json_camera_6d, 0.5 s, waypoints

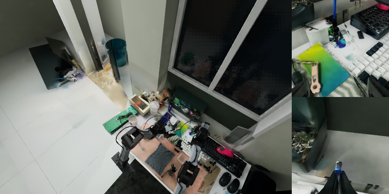R 492 253 1258, 47 -43 77, 86 42 -30, 5. L 240 295 1257, 92 11 38, 15 80 -58, 64. Camera 1301, 0 -59 -81
{"right": {"position": [0.492, 0.253, 1.258], "rotation": [0.196, -0.802, -0.564, 0.859, 0.418, -0.296], "gripper": 0.005}, "left": {"position": [0.240, 0.295, 1.257], "rotation": [0.370, -0.589, -0.719, 0.147, 0.801, -0.581], "gripper": 0.064}}

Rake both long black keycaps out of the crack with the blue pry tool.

{"right": {"position": [0.486, 0.262, 1.273], "rotation": [0.201, -0.820, -0.536, 0.865, 0.406, -0.296], "gripper": 0.000}, "left": {"position": [0.240, 0.295, 1.258], "rotation": [0.370, -0.588, -0.719, 0.147, 0.801, -0.580], "gripper": 0.063}}
